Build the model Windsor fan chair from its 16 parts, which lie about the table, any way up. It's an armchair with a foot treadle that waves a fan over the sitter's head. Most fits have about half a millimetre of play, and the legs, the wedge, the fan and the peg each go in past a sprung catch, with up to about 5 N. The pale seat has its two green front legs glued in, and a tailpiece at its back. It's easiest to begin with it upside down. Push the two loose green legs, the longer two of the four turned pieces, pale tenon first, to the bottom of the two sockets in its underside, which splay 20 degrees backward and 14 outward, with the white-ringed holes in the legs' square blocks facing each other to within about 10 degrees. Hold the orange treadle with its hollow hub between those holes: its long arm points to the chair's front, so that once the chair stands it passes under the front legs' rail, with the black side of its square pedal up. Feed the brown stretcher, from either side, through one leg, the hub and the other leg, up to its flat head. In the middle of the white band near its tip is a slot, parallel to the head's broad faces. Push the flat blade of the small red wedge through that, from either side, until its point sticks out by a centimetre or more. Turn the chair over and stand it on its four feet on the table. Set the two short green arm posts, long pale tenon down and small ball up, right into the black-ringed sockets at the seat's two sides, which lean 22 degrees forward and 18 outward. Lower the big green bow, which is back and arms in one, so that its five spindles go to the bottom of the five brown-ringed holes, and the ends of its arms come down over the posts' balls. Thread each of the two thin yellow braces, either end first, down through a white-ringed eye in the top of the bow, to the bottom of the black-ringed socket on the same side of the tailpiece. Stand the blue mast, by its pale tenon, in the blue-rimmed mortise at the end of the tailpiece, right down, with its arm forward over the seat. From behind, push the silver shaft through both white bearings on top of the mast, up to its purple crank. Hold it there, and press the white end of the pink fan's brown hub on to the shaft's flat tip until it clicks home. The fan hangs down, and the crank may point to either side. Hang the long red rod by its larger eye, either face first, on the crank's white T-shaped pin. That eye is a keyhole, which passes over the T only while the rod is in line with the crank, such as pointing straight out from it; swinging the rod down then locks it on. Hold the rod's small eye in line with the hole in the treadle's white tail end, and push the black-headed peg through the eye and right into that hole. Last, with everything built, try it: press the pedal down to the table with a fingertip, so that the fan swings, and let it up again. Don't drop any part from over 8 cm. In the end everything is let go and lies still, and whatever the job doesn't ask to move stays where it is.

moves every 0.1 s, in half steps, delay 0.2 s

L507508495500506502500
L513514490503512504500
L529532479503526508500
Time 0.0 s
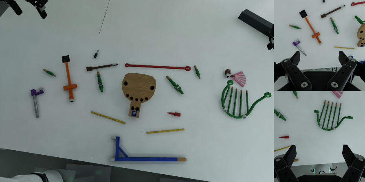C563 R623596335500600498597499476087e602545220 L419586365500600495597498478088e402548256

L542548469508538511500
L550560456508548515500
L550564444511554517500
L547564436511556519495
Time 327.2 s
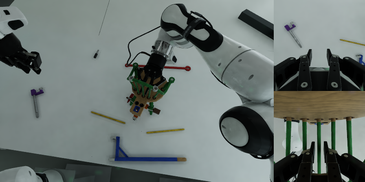C563 R511644321458535417589500455019e584593275 L411615331499600500599501489038e416550212

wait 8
R501496506504500499500 L506508497500494500500
R504494510508500497500 L510518496500488500500
R509488519515500494500 L523540490500472500508
R515482528522500488500 L536558486500460500508
R520478535530498483500 L550574482502450498510
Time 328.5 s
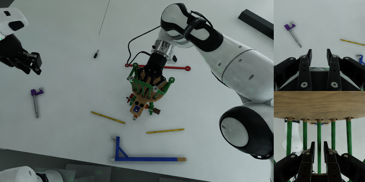C563 R511644322457536417589500454019e584593275 L411616331499600500600501490038e416550212

R523474543535498480500 L558582481502444498500
R517482534528498485500 L544560483502458498500
R520480537532498483500 L542560483502456498500
R525482541536498482500 L546562483503452495500
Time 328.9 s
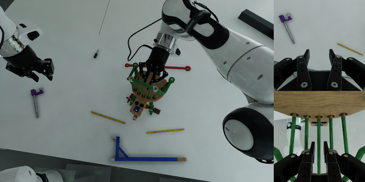C563 R514640326460550423589500454019e583588273 L417627328498600499599502513049e419551210

R520488535528498485500 L539546488503460495500
R536476525532498485500 L542554485501458496500
R555468514536498486500 L548560484501452496500
R550478506529498489500 L541546489501460496500
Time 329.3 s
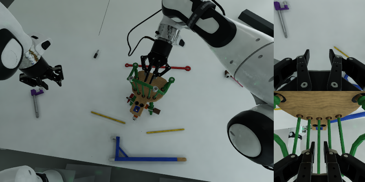C563 R516637331464564432589501454019e583582269 L421636326498600499595502531049e421552208

R563470486527496492508 L541546489502464498505
R572470470525496492508 L539544490502464498505
R581474465527496492508 L543546489501460496505
R590472457529496491505 L546550487501458496500
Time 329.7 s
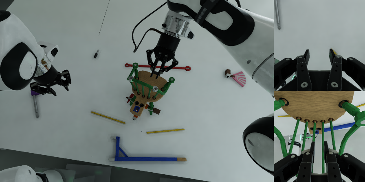C563 R522632334467574442589505455019e584574264 L425643324498600499589502546049e423553208

R594470453529494493500 L546552487501458496500
R593470451529494493500 L546552487501458496500
R566482459521496495500 L537534490501470496500
R564486459521494493500 L539534490501470496500
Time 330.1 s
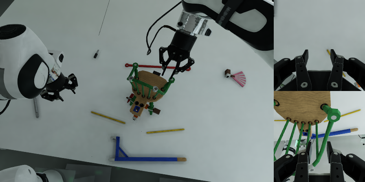C563 R534627332470583453590509458032e588560251 L430651323498600499579502561054e425554208

R569490463523492490500 L541536491501466496500
R578488465526490488500 L547546491501462496500
R558490473519494491500 L541536491499470496500
R562484470521494491506 L543538491499470496500
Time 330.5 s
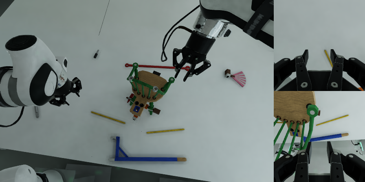C563 R547623326474590464592512463032e592551236 L434658321498600500568501574054e427554208

R570484471523492490506 L547540491499466494500
R582484469526490488506 L553548492499462494500
R561486474521492491500 L547538492499470492500
R562486472520492489500 L547542492497472492500
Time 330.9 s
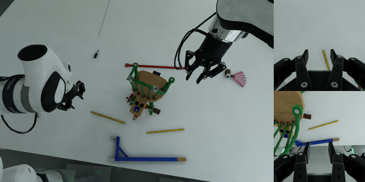C563 R557620322478594473594512468038e595546224 L437664319497600501556501583054e429555208

R568486471522490486500 L550544494496472490500
R580486471524486484500 L556552493496468490500
R561488478518490487500 L552542494494476491500
R565488476518490487500 L548542494494482491500
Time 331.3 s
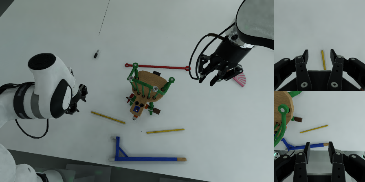C563 R568618318484597482596511474038e597544213 L439670318496600502545500590054e430556208

R569488475520488485500 L544540497494486489500
R581488473523486482500 L544544499496486488500
R562488480518490487500 L544536497494488489500
R565488476516492487500 L542528497494490489500
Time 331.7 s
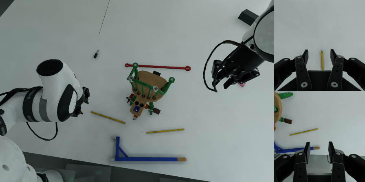C563 R577617315489599489598509480038e599543204 L441675318495600502538500592054e431555211

R571488475514492488500 L542522497494492489500
R583490475514492488500 L540520500496494488500
R564490482511494490500 L540516498496494490500
R560490482509496493500 L540512498494494491500
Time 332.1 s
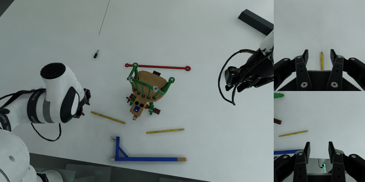C563 R589616311495600496599505487038e601543193 L441679318496600501536500593054e431554215

R554490485507498493500 L540508498494494491500
R553492488505500493500 L540506498494494491500
R549492490503500493500 L540504500496496490500
R541490493503502493500 L540504500496496488500
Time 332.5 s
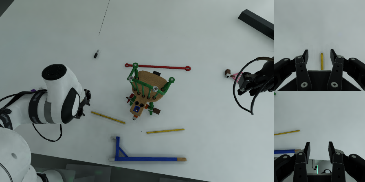C563 R597616307496600499599504490038e602544188 L441681317496600501535500594054e431553216

R532488497503502493500 L538502500496496490500
R526488500503502493500 L533500501497498492500
R524488500503500493500 L523498502497498494500
R524488500503500493500 L512498500
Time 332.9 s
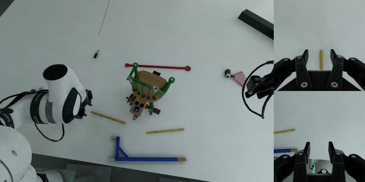C563 R604617305496600499599504490038e602544185 L444681317498600500534500594054e430553218

R524488500503502493500 Le507504495
R524486500505502493500 L496498499e511506490
R520486501505502493500 L494498499
R516486501505502493500 L492496499
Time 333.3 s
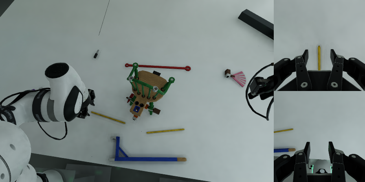C563 R607618304496600499599504490038e602545185 L447681317501600499533501594054e429552220

R511484502503502493500 L490496502
R509484505503502493500 L490496502
R507484507503502493500 L490496502
R507484507503502493500 L492496499
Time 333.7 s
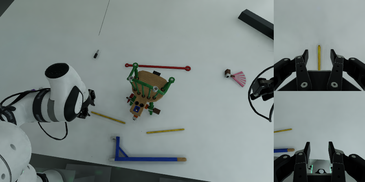C563 R608618303496600500599504490038e602545184 L447682317501600499532501595054e429552220

R505486507503502493500 L494494499
R503488506 L496496499
R501490504
R499494504
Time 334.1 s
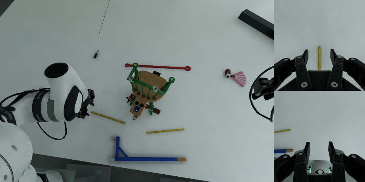C563 R609617303498600501600502490038e602545183 L446681317501600499533501594054e430552219

R499496504
hold
hold
hold
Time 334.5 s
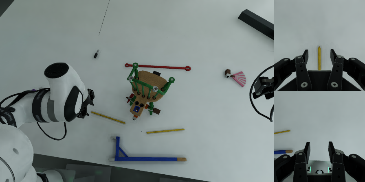C563 R609616304500600502599501490038e602545183 L446681317500600500533500594054e431553218

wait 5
L502508498
L502512500
L502522500
L504530501
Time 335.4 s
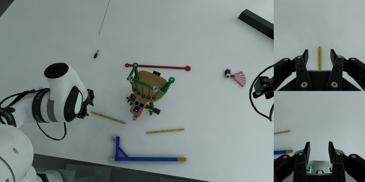C563 R609616304500600502599500489038e602545183 L446681317500600499533501594054e431553218

L505530503
L507530505
L509528505
L511528504
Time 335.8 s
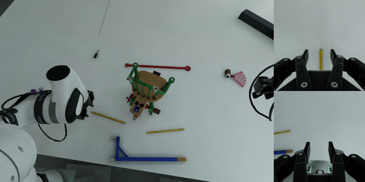C563 R609616304500600501599500489038e602545183 L445684317498600499533501594054e431553220

L511522504
L511520504
L511518504
L509516505
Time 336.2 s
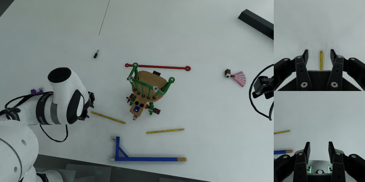C563 R609616304500600501599500489038e601545183 L445687317499600499533501594054e431552223

L509516505
L509512505
L509510505
L509508505
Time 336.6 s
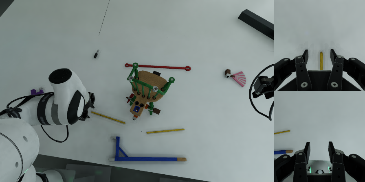C563 R609616304500600501599500489038e601545183 L445688317499600499533501594054e431552225

L509508505
L509506505
L509506505
L507506505
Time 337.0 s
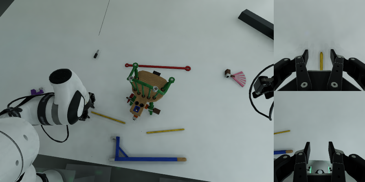C563 R609616304500600501599500489038e601545183 L445689316499600499533501594054e430552225

L505504503
L502504502
hold
hold
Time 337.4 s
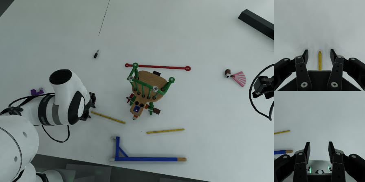C563 R609616304500600501599500489038e601545183 L446689317501600500534500594054e429551227

hold
L498496502
L500496502
L500496502
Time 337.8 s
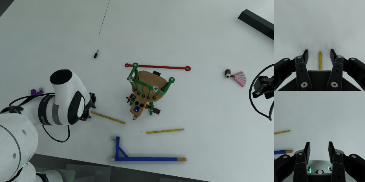C563 R609616304500600501599500489038e601545183 L446690317501600499533501594054e429551228

L500496502
L500496502
L500496502
L500496502
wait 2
L498498500500500500460
L498498498500500500460
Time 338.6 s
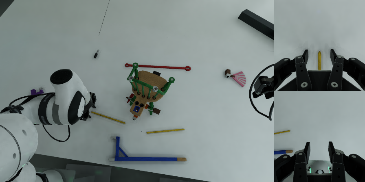C563 R609616304500600501599500489038e602545183 L446690317501600499533501594054e429551228

L498498498500500500460
L498498498500500500466
L498498498500500500482
L498498498500500500490
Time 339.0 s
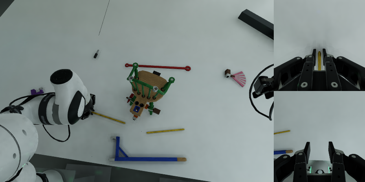C563 R609616304500600501599500489038e602545183 L446690317501600499533500594014e429551228

L498498498500500500493
L498498498500500500493
L498498498500500500493
hold
hold
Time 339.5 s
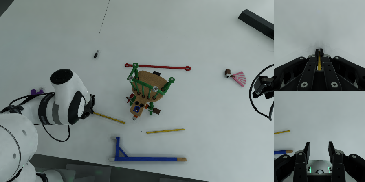C563 R609616304500600501599500489038e602545183 L446690317501600499533500594007e429551228

hold
hold
hold
hold
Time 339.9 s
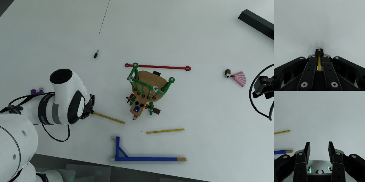C563 R609616304500600501599500489038e602545183 L446689317500600499533501594007e429551228

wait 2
L500494500
L500486500
L502460502502504498493
L505438503501508496493
L513410508504518489493
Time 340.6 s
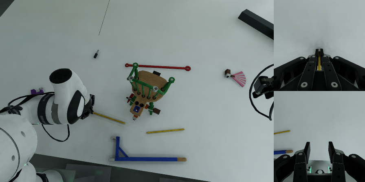C563 R609616304500600501599500489038e602545183 L446688317501600499533501594007e429551226

L523390515507528483493
L529380518510538476493
L533378517510542472493
L533384517511544470493
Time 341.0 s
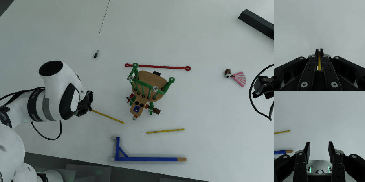C563 R609616304500600501599500489038e602545183 L447677318506600499541498591007e427552217

L531390517511544468493
L531396517513544468493
L531400519513544468493
L531404519515544469493
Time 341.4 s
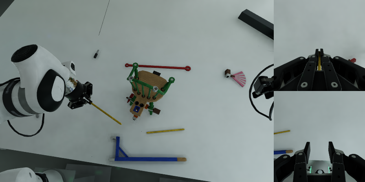C563 R609616304500600501599500489038e602545183 L451660319519598502557487581007e424553207

L529406520517542469493
L530408522520542471493
L528410522520540471493
L528412522522540470493
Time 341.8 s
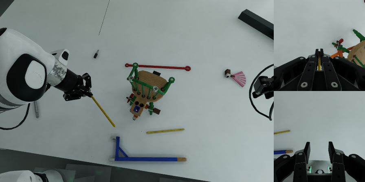C563 R609616304500600501599500489038e602545183 L457642321537593504572468561007e418553203

L526414524524538470493
L526418526526536472493
L524420527526536472493
L524422527528534471493e465486520
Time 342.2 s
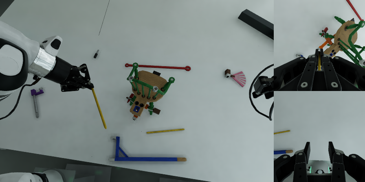C563 R609616304500600501599500489038e602545183 L462627323552585505577450540007e413553202

L524424527530534471493
L525428528530532471493
L525434530530530473493
L524438535532528473493
